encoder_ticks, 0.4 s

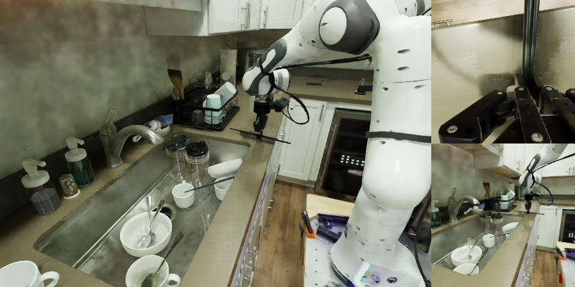R joints -22 13 -27 -120 9 131 -45, 382 -420 13, -1 3 -100, 14 99 3, 12. Camera 232 539 479, 32 -82 -47, -93 -36 0
1795,2198,1746,679,2147,3539,1541,12

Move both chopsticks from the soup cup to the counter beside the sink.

1795,2212,1746,692,2148,3554,1541,0
